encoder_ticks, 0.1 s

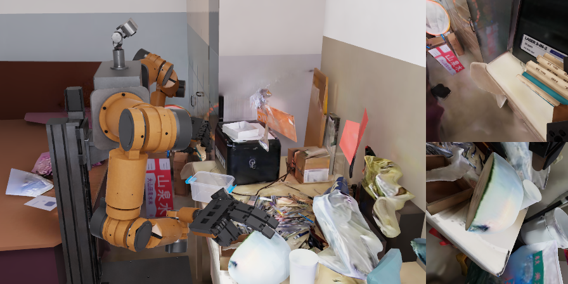R joints 84 -98 55 71 -105 -126 -45, 329 -560 257, 77 -2 -64, 2 100 -1, 150, tips -94 -46 167, -184 -207 115, -160 -231 111, -37 -90 43, -19 -109 34. L joints -68 -36 -24 113 -78 75 -94, 278 419 155, 25 30 -92, 96 3 27, 18, tips -97 78 145, -102 120 142, -57 108 134, -37 91 42, -18 109 35. Camera 32 -1706 984, 13 93 -34, 99 -14 0
3003,936,2678,2852,858,614,1540,150,-94,-46,167,-184,-207,115,-160,-231,111,-37,-90,43,-19,-109,34,1275,1634,1775,3334,1164,2907,974,18,-97,78,145,-102,120,142,-57,108,134,-37,91,42,-18,109,35

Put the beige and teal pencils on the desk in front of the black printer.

3003,936,2678,2852,858,614,1540,150,-94,-46,167,-184,-207,116,-160,-231,112,-38,-91,42,-19,-109,34,1310,1662,1761,3287,1126,2950,910,15,-97,78,145,-103,120,141,-57,109,134,-37,91,42,-18,109,36
